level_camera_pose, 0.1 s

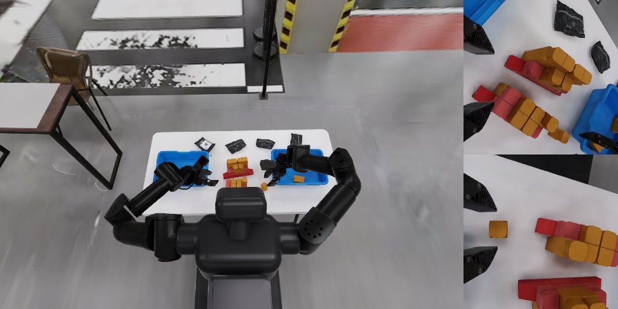R 178 1335 627, -34 94 -7, -22 0 98, 46. L -129 1290 628, 53 78 33, 58 -6 -81, 61. Camera 1437, -2 86 52, 100 2 0
R544834407466594493478500598046 L468822407553578533558494419061

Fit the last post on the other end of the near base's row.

R544834407466594493478500598047 L463821408546579540570495429059
